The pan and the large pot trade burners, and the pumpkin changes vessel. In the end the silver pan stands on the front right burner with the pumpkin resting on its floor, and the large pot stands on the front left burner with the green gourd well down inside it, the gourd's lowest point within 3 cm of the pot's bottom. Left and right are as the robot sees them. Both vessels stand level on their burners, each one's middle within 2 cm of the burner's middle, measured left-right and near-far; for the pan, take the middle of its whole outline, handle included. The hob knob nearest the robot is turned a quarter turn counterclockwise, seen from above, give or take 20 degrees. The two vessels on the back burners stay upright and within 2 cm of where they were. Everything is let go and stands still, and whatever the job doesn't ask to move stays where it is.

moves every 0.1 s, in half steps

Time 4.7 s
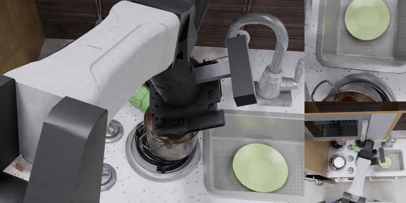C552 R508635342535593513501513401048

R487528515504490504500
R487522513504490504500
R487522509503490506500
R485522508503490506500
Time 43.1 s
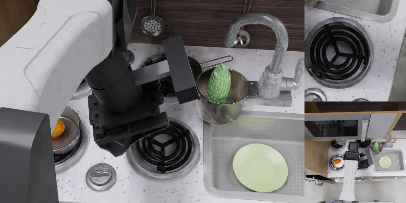C552 R484632331527596501514497401042

R440522462499524506500
R463532471500520504500
R483536486504514504500
R492536503510508503500
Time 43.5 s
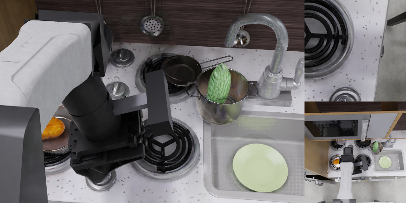C552 R478640324526596493506491401042

R496530517514504503500
R496524520514502503500
R496518522514502503500
R496518519512502503500
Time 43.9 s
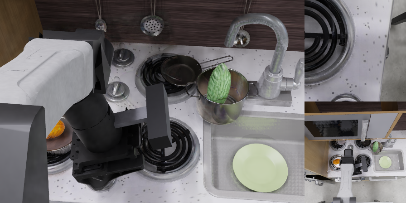C552 R478645324526596495505494400042

R496510517508502503500
R497502512506500503500
R497498512506500503500
R495496509
